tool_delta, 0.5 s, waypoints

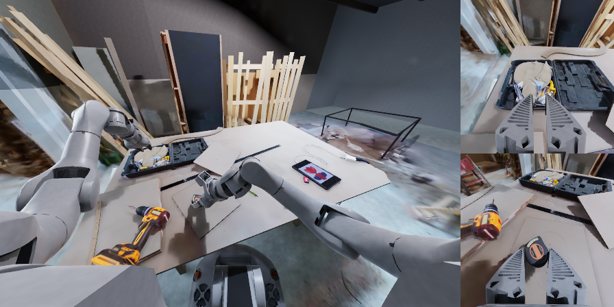R -160 553 416, -52 77 37, 58 0 82, 63. L -522 407 681, -26 75 62, 92 0 39, 33. Base. Camera 612, 0 55 84, 100 1 0

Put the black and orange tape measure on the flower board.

R496488516501501499493 L500500500500500500501 B500500500
